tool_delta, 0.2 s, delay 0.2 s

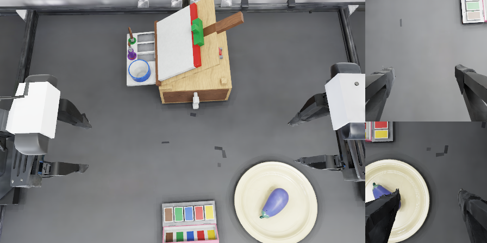R 184 472 117, -58 82 -1, -1 1 100, 59. L -170 472 109, 57 82 0, 1 0 -100, 62. Camera 679, -1 95 30, 100 1 0

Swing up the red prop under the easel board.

done
